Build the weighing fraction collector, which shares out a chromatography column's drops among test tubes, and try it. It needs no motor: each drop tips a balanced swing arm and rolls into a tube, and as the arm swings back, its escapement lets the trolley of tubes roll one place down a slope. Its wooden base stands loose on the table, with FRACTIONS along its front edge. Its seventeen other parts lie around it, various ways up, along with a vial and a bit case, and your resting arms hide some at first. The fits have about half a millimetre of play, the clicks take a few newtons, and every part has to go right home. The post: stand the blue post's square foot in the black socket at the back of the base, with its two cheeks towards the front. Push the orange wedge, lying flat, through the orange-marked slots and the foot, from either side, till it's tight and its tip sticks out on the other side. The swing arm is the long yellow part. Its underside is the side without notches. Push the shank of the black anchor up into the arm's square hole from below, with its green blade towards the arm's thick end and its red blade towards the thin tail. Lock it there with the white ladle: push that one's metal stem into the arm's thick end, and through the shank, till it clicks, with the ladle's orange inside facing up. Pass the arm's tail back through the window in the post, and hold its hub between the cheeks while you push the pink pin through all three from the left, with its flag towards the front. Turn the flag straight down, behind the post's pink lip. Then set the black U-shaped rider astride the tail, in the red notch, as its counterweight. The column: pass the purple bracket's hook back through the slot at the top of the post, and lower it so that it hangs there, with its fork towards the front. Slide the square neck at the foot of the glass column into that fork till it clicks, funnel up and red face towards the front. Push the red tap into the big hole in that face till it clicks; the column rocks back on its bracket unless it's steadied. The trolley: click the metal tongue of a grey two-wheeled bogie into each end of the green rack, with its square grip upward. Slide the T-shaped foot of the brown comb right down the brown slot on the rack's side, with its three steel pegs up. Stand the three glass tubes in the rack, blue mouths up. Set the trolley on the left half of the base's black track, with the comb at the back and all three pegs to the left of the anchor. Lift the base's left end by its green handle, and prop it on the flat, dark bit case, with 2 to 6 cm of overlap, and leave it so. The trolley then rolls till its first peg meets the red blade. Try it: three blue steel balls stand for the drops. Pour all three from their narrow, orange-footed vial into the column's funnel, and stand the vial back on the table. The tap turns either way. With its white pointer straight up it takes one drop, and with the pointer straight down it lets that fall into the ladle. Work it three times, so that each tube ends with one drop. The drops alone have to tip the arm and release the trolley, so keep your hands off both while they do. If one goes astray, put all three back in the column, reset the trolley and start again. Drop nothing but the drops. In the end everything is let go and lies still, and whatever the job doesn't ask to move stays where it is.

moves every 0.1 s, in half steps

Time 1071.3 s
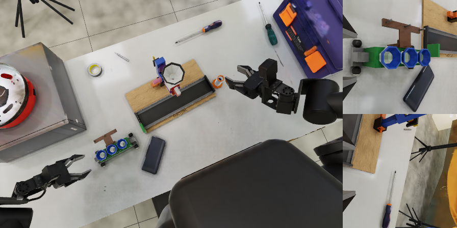C579 R559681327443553563574500567059e647593271 L417709242562571534548500412056e414619169

L519522511
L528532517
L532536523
L533536521
L525530518
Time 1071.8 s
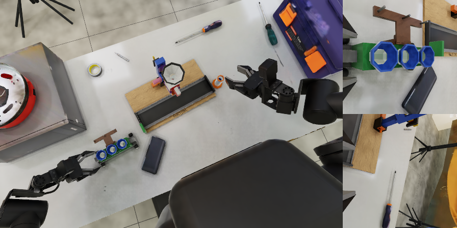C579 R559681327443553563574500567059e647593271 L423717245562571534548500412056e417625170

L520524516
L513516511
L510514508
L508514507
L510512508
